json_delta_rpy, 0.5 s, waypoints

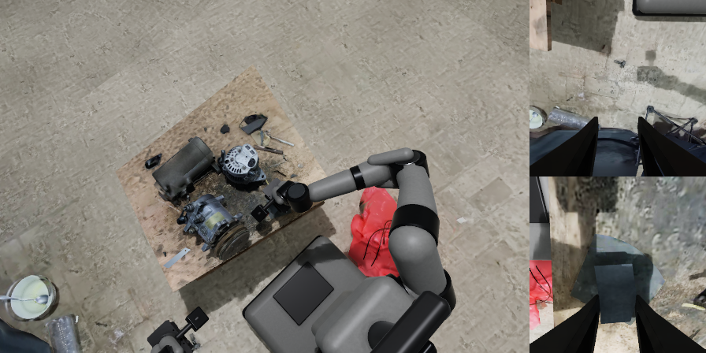R 370 -124 33, -1 0 -100, 100 0 -1, 32. L 259 361 159, 1 0 -100, -100 -1 -1, 37. Camera 196 99 1160, 23 -21 -95, -68 -73 0

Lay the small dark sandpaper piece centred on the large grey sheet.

{"right": {"position": {"x": 2.7, "y": 1.0, "z": -8.7}, "rotation": {"roll": 0.0, "pitch": -0.5, "yaw": 0.4}, "grip": 0.49}, "left": {"position": {"x": 0.0, "y": 0.0, "z": 0.1}, "grip": 0.42}}
